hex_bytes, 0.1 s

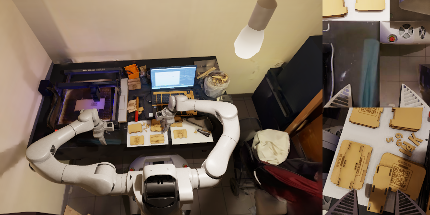R 12 1330 638, -24 97 -5, -29 -2 96, 62. L -389 1289 529, 1 100 0, 7 0 -100, 76. Camera 1399, 0 86 52, 100 0 0

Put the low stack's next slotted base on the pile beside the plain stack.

79C8018297FA80F89A8688008008008008008005ED
